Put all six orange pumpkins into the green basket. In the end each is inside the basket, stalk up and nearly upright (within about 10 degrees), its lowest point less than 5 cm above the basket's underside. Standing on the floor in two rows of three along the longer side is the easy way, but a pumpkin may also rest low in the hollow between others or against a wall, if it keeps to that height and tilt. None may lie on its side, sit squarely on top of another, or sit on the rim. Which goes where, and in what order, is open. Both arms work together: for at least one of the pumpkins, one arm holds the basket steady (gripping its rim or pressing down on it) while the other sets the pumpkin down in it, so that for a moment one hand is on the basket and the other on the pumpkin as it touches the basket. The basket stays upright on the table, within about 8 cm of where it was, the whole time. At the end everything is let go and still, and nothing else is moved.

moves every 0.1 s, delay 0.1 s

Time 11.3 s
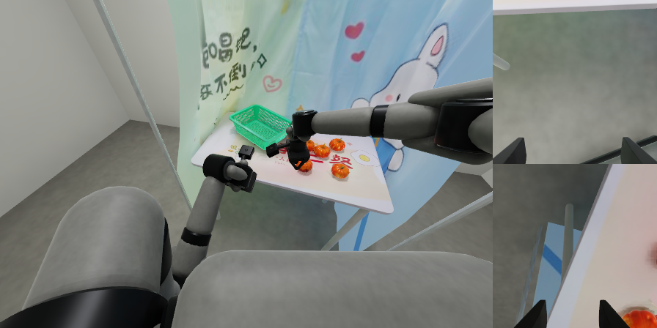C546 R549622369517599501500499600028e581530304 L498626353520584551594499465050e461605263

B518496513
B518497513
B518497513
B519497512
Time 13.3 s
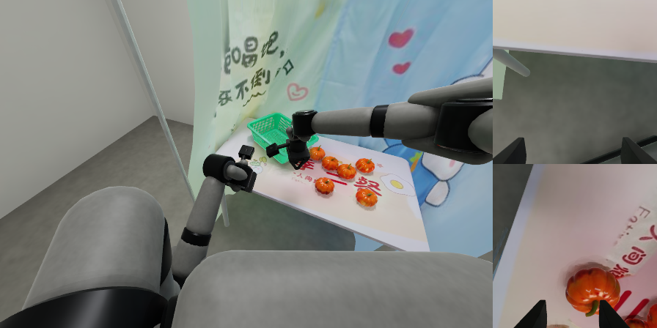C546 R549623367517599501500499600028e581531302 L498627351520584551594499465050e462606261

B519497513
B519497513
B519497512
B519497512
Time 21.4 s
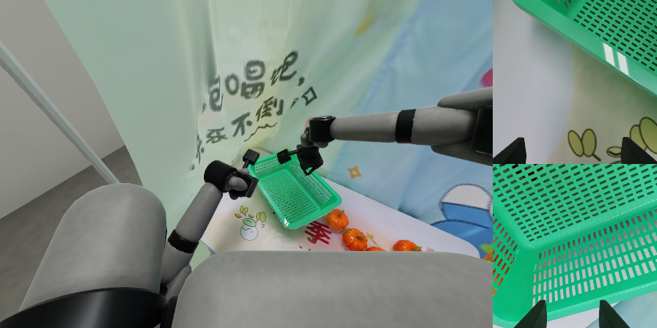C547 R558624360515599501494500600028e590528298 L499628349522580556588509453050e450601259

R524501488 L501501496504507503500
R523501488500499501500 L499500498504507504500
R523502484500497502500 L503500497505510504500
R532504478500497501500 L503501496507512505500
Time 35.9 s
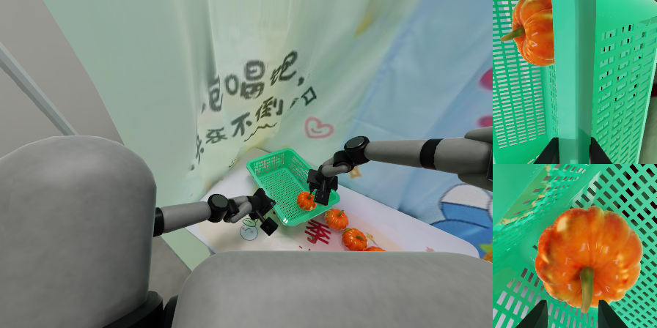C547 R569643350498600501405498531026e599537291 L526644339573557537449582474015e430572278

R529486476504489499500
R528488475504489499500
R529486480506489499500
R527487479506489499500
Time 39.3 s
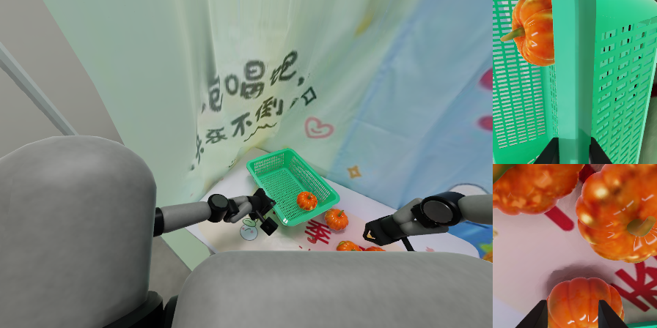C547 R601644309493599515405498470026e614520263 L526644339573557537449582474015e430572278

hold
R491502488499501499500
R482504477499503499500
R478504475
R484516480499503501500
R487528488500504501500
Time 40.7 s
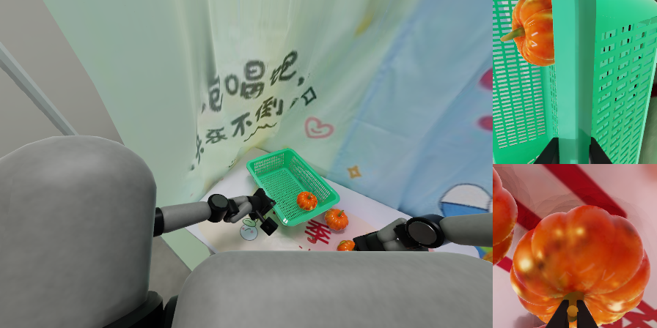C547 R593655301495599516403499475004e615526265 L526644339573557537449582474015e430572278

R499501497
R498486499
R497470501
R495452513501503500496
R495446521501507499496
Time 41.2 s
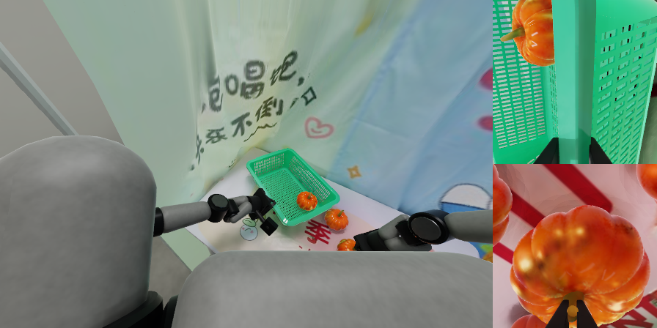C547 R592648301494599515403498475004e615523263 L526644339573557537449582474015e430572278

R488450531501510500496
R483456541502512500496
R482469540502510500496
R480480534501507500496
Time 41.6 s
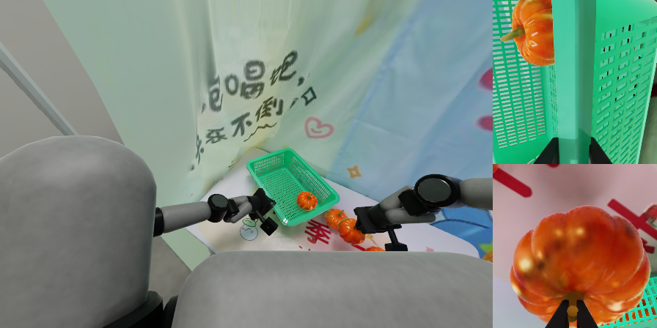C547 R588631313497599516400499490004e614515260 L526644339573557537449582474015e430572278

R482487530500507500496
R489491520500504500496
R490493522500504500496
R487494526499507500496
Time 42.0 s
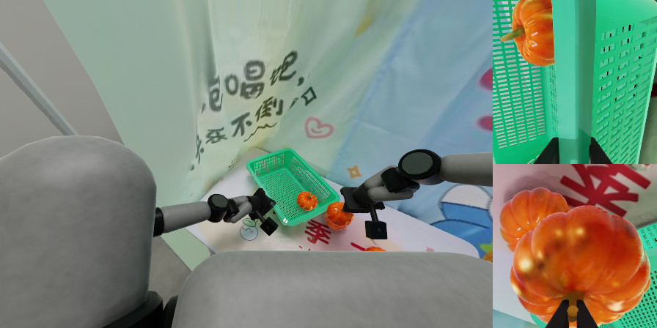C547 R581627324498599516400499499004e612516265 L526644339573557537449582474015e430572278

R482493535500507500496
R485495522500504500496
R487500519500505500496
R486501525500507500496e496513517
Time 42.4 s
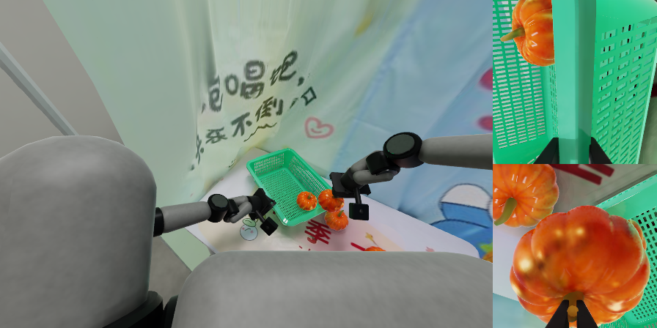C547 R576624335500599516400499507004e610518273 L526644339573557537449582474015e430572278

R482500533500508500496e493517523
R485500521500504501496
R487504518499505501496
R487506524499507500496
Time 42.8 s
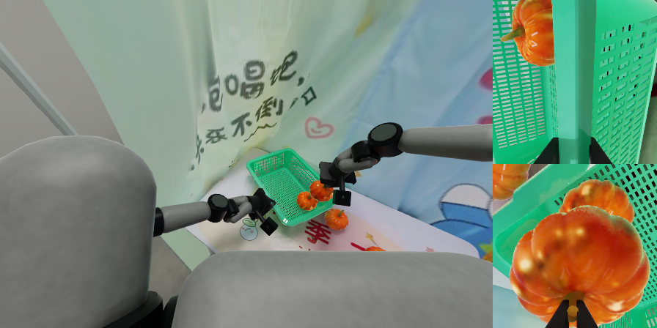C547 R570624345502599516401499515004e608523279 L526644339573557537449582474015e430572278

R482505533500508500496
R483502521500504501496
R486507519500505501496
R487511524500507500496
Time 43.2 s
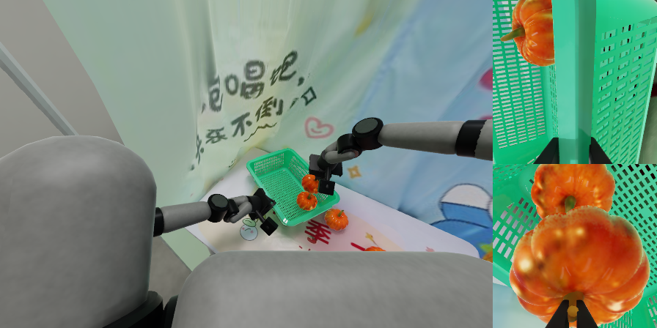C547 R565626355503599516403499524004e603528287 L526644339573557537449582474015e430572278

R482513531500508500496
R482508518499504501496
R486515515499505501496
R491521516500507500496
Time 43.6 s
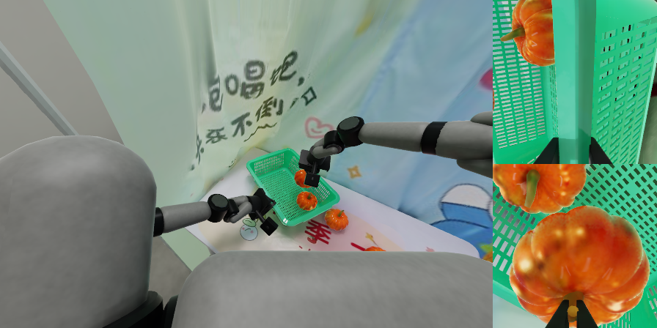C547 R560630364505599516405500532004e597534294 L526644339573557537449582474015e430572278

R490524517500507500496
R488520511499504501496
R492516509
R497514505500501500496
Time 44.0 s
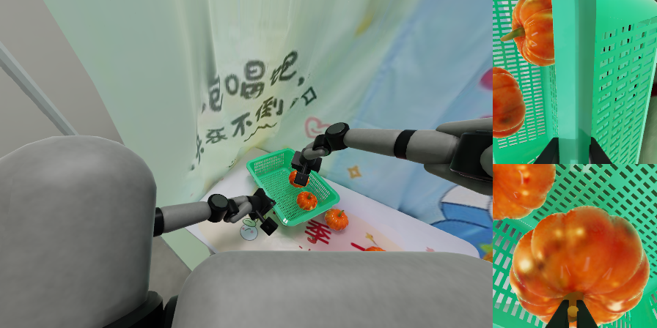C547 R557638370505599515408499540004e592541298 L526644339573557537449582474015e430572278

R498514502
R498511501500501500496
R495508502
R497506503
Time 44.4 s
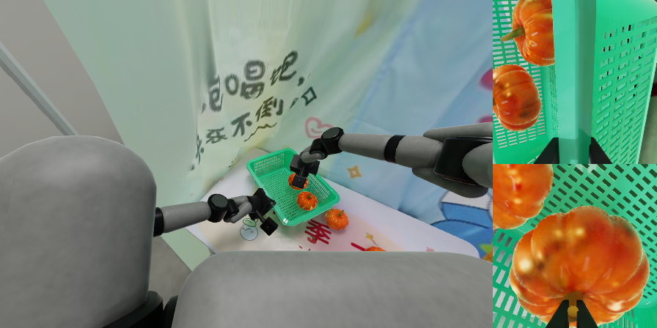C547 R557643371507599514409501541004e589545299 L526644339573557537449582474015e430572278

R498506503
R498507503
R498506503
R497503501
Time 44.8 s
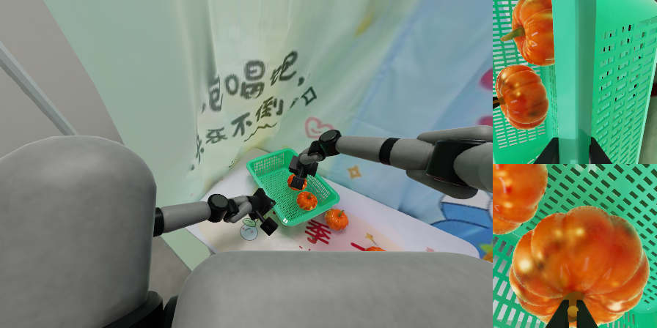C547 R557646372508599514409501542004e588547300 L526644339573557537449582474015e430572278

R497500501
R498500501
hold
R498499501
hold
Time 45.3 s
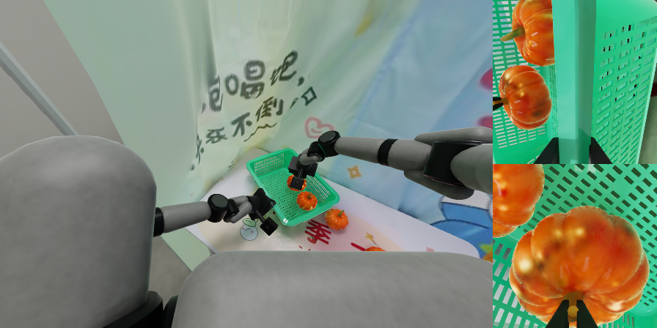C547 R556646372507599514409501542004e588548300 L526644339573557537449582474015e430572278

hold
hold
hold
hold
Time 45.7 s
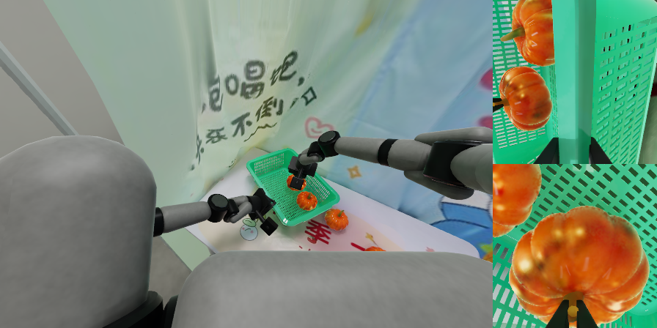C547 R556646372507599514409500542004e587548300 L526644339573557537449582474015e430572278

R502509504
R504519508
R502523503
R496521497
R498513498
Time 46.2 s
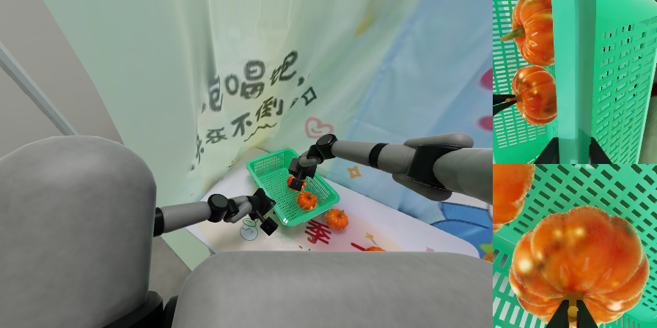C547 R558652375507599515409500542004e584552302 L526644339573557537449582474015e430572278

R499508499
R499506498
R500506496
R501506495499501500525
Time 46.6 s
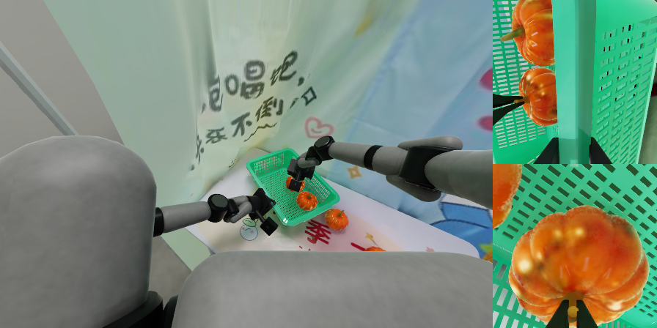C547 R557654376506598516409499542004e582553302 L526644339573557537449582474015e430572278

R501506495499501500525
R500505494499500500519
R500503496
R501501498
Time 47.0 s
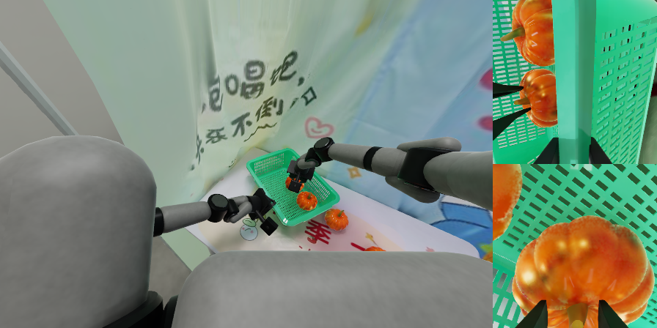C547 R557655375506599515409499542027e582554302 L526644339573557537449582474015e430572278

hold
hold
R501485498 L500500500500500500537
R500470497 L500500500500501500537
R503473501 L501499500500501499527
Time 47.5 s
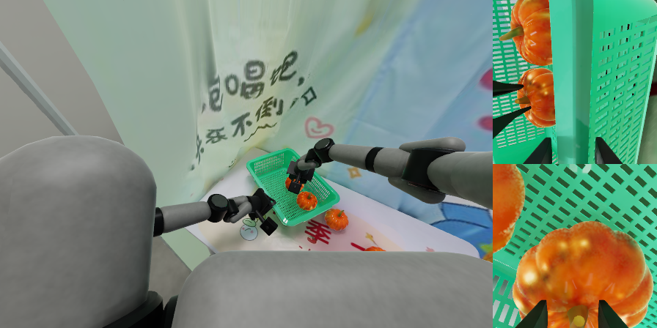C547 R556654372505599514409499541027e584553301 L526645339573558537449582474033e430572278

R510469503504501501500 L503497499500500499508
R513467494505500503500 L502497500
R516467491505500503500 L502498501
R523475490506501503500 L494492497
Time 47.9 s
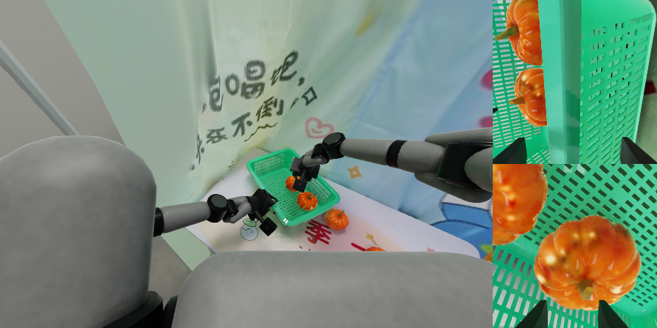C547 R558644369502599517409495540027e592545297 L525645339573558537448581474050e430571278

R525483482507500503500 L486487492
R527489475506500504500 L479485490
R520491486503500502500 L484492495
R520491489504500501500 L487491490
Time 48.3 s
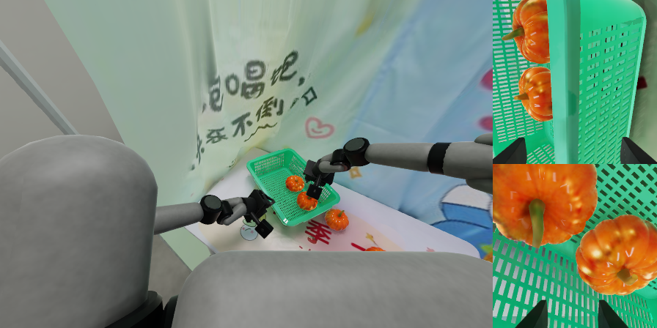C547 R566640360497597522409488540027e603538288 L521642336573558536448581473050e426568275

R518490485506499503500 L486489481
R525491477506499504500 L483487474
R522494487504501501500 L485494487
R520494488505501501500 L490494484500500500540
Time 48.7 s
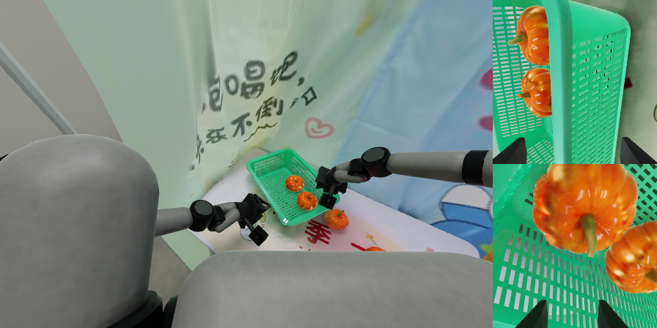C547 R574639352493596527410482539027e609533280 L516638328573558536449581472050e421562272

R516494483506498503500 L491493477501500500540
R524496474505498504500 L491492468500500500526
R522496486503501501500 L490498482500499501507
R519496487504501502500 L493497484
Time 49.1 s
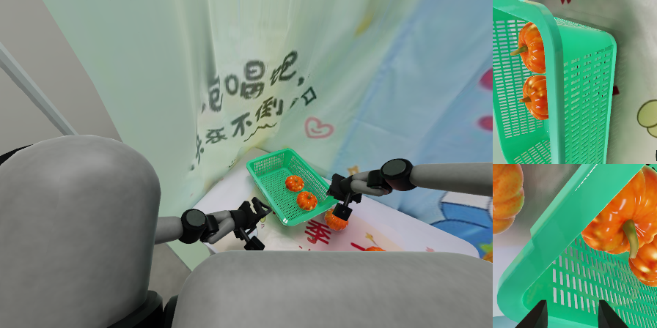C547 R582638344489594533410476537027e613529273 L513636320573558536449581473088e417557268

R514497482505499504500 L494495480
R523500474505499503500 L493496472
R521500483503500501500 L493498482
R513501489503500502500 L496498494
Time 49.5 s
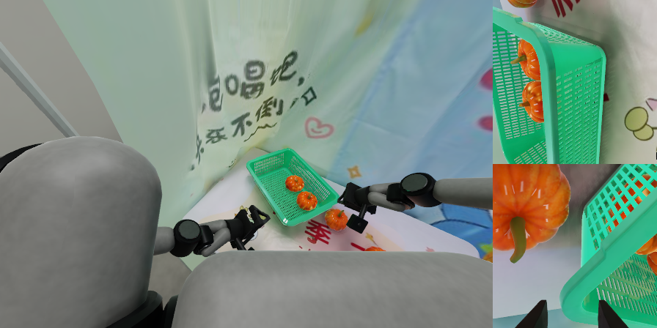C547 R589638336485591537411471535027e615526267 L511635312573558536449581473089e415554265

R508503491504499503500
R511504490504499502500
R512504488
R510502493502500500500
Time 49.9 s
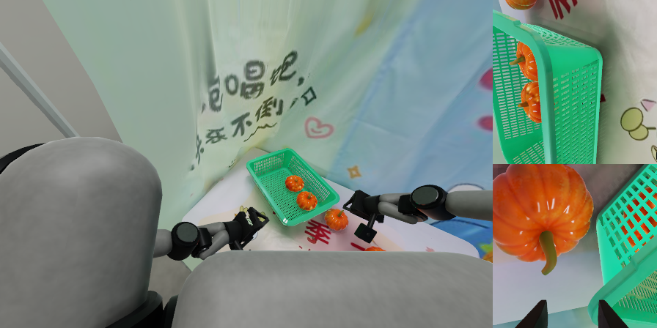C547 R592640331480589541412466533027e616526264 L511634311573558537449581473089e415553264

R508500497
R505500499
R502502503
R500503506
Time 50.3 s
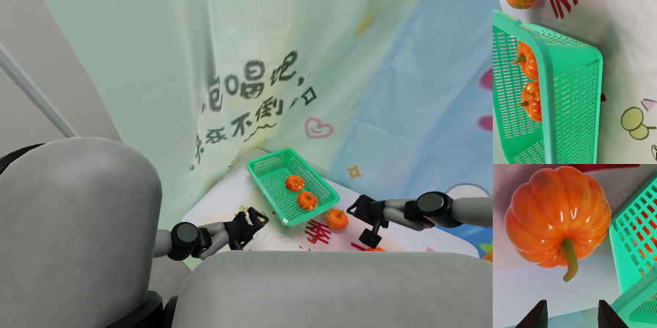C547 R594641329481589541412466533027e616526263 L511634311573558537449582473089e414553264

R499504507
R497504508
R498502508
R499499508
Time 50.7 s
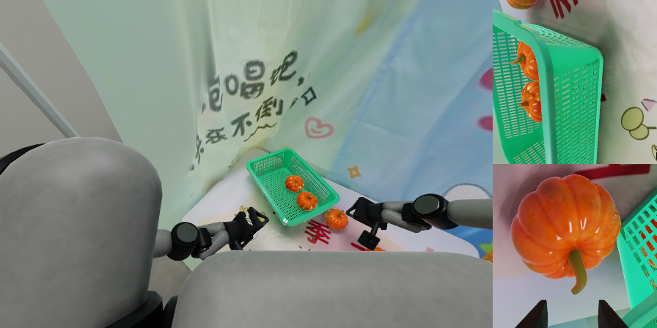C547 R594644329481589541412466533027e616528264 L511634311573558537449582473089e414553264

R499497507
R500496507
R500496506
R500496506
R500497505
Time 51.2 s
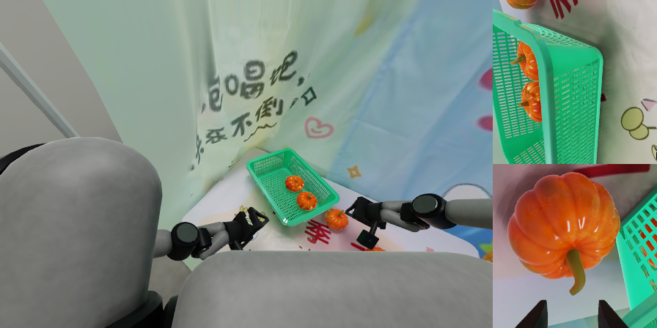C547 R594644329481589541412466533027e616528265 L511634311573558537449582473089e414553264

R500498503
R500498502
R500498501
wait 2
R500504505500493501500
R500509510500486501500
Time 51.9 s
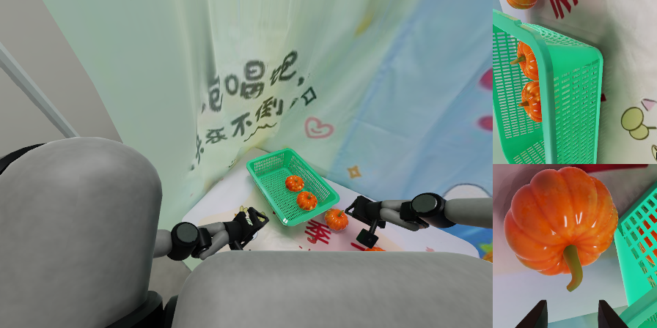C547 R594644331480589542411465531027e616529266 L511634311573558537449582473089e414553264

R499513511500483500500
R494516507499483501500
R492519505498486501500
R492519506499489500500
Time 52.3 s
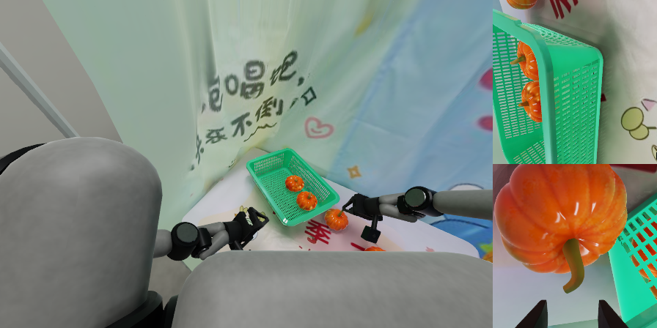C547 R595648336471588538407465510027e614534271 L511634311573558537449582473089e414553264

R491517503499494501500
R492515501498498501500
R496509499498499500473
R498504498499499500473e502505498
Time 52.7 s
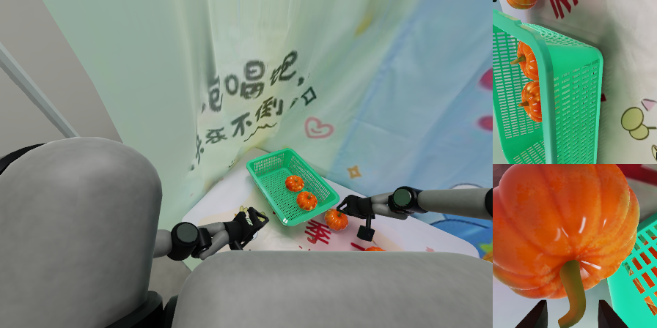C547 R592654338468588535406465503020e612540275 L511634311573558537449582473089e414553264

R500501498499500500486e503503496
R501503494498501500492
R502504493498501499492
R502503494498500499492
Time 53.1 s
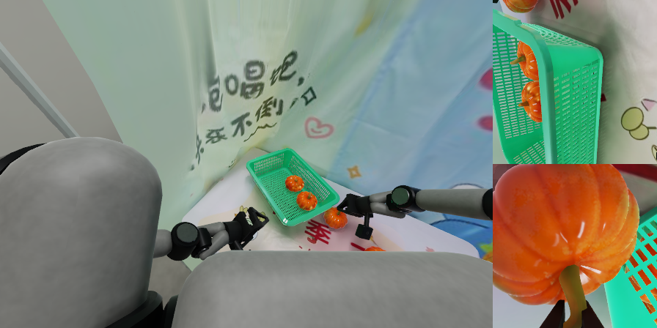C547 R592654340467587536407464502008e612541275 L511634311573558537449582473089e414553264

R506490488
R511478480
R516461480500504499492
R517446490502508499492
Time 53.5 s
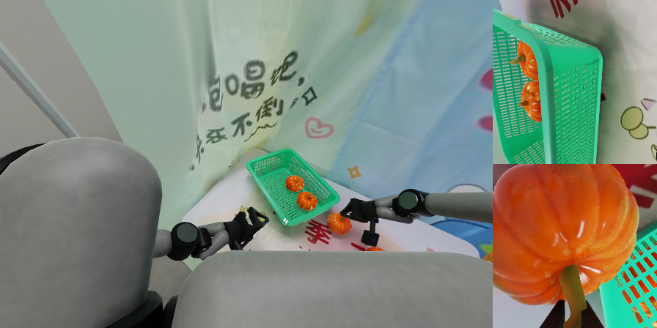C547 R593650332467588533407464503008e614536271 L511634311573558537449582473089e414553264

R508439503502511499492
R502440510501513499492
R491457521501512499492
R484474528501509499492
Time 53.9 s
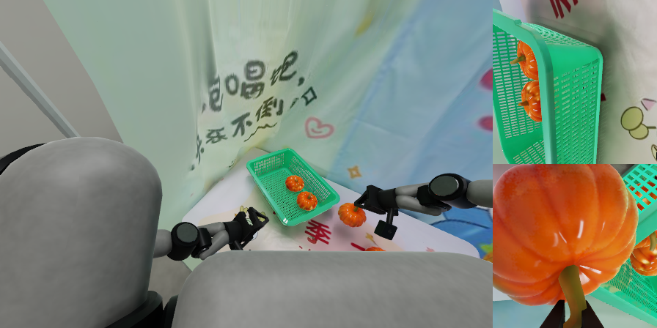C547 R595629333473588539408465517008e616521261 L511634311573558537449582473089e414553264

R479484530501508500492
R483489521501505501492
R484491524501505500492
R483495529501507500492
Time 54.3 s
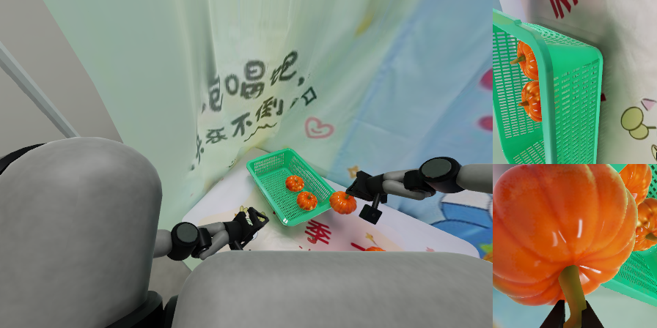C547 R588625340477589540410465527008e615520263 L511634311573558537449582473089e414553264

R475494536502508500492
R483496525501505500492
R485498522500505500492
R485498527500508500492
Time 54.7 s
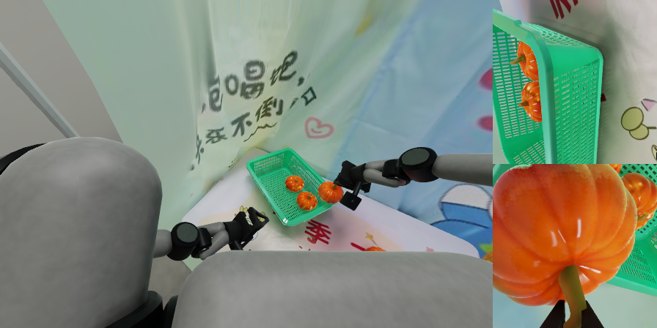C547 R581624350481589542413465534008e614524269 L511634311573558537449582473089e414553264

R477497535501509500492e496517519
R480499522501505501492e497514513
R483502518500505501492
R482504521499508500492
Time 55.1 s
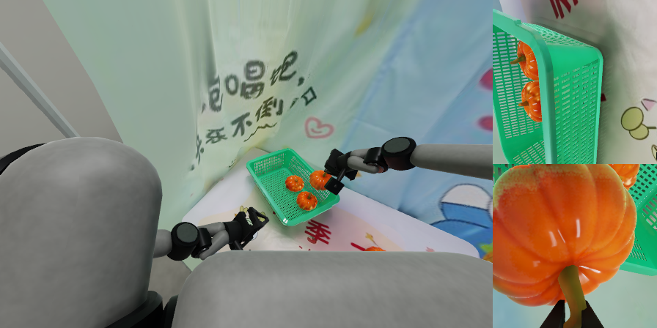C547 R575622362486588545416465541008e612528275 L511634311573558537449582473089e414553264

R476502530499509500492
R480498523500505501492
R483500522500505501492
R484504525500508500492
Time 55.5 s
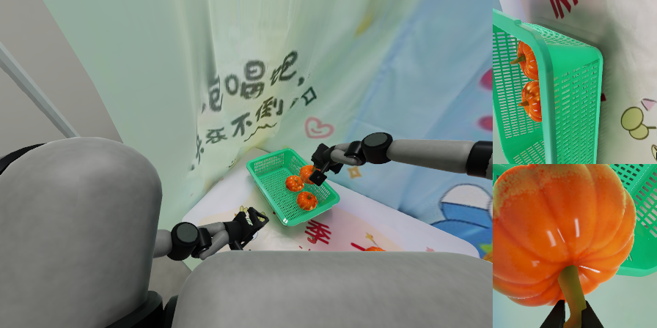C547 R567623370490588545420465549008e609533282 L511634311573558537449582473089e414553264

R478504532501510501492
R479502520500505501492
R481506518499505501492
R484510524499508500492
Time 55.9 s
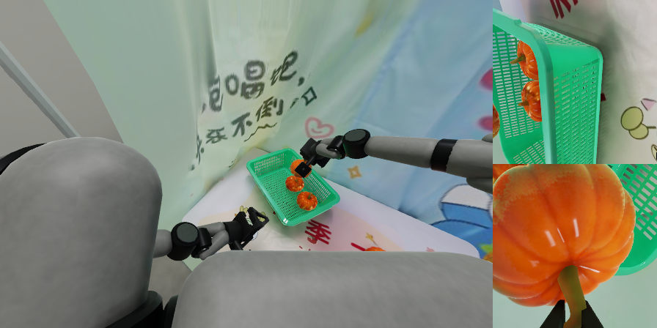C547 R560625379494588547425465556008e603539289 L511634311573558537449582473089e414553264

R479512530500510501492
R478508518500505501493
R482514515500505501493
R489519518500507500493
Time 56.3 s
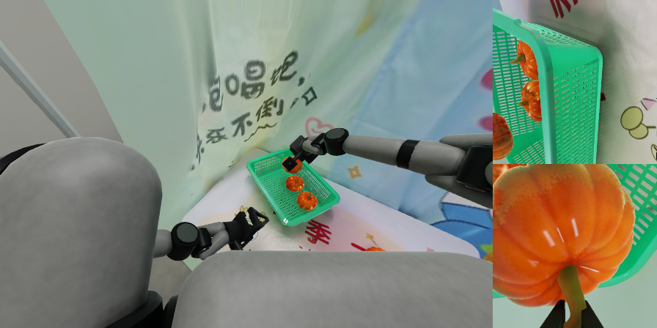C547 R554629388497588547430465563008e596546295 L511634311573558537449582473089e414553264

R488522518500508500493
R483518512499505501493
R489515509500504501493
R496513506
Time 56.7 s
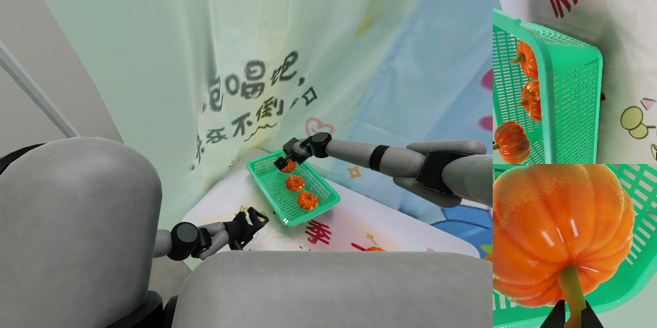C547 R550637394502588547436465569008e587553299 L511634311573558537449582473089e414553264

R498513503
R498511502
R497507503
R496505504
